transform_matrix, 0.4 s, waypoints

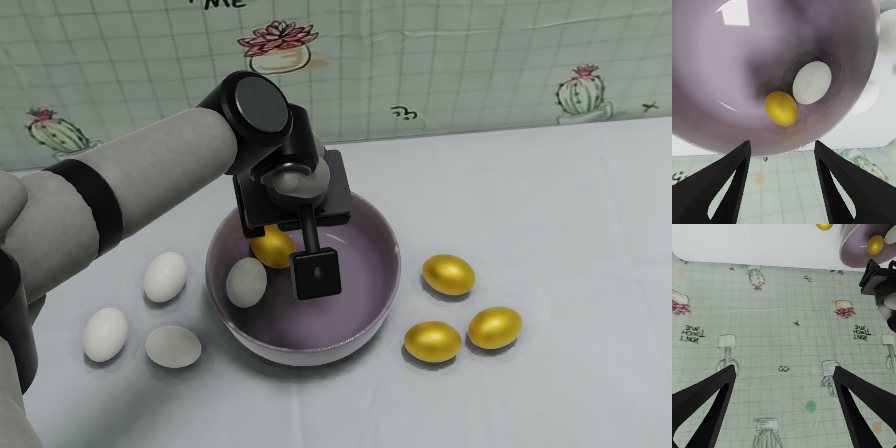R 279 -248 400, 80 3 -60, -1 100 3, 89. L 496 44 116, 23 15 -96, -7 99 14, 58. Camera 23 81 848, 53 -10 -84, -19 -98 0
right matrix: -0.600 -0.015 0.800 0.279 0.013 1.000 0.029 -0.248 -0.800 0.028 -0.599 0.400; gripper: 0.089
left matrix: -0.970 -0.067 0.232 0.496 -0.032 0.988 0.150 0.044 -0.239 0.138 -0.961 0.116; gripper: 0.058

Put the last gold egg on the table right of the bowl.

left matrix: -0.956 -0.211 0.205 0.517 -0.174 0.967 0.184 0.054 -0.237 0.140 -0.961 0.051; gripper: 0.059
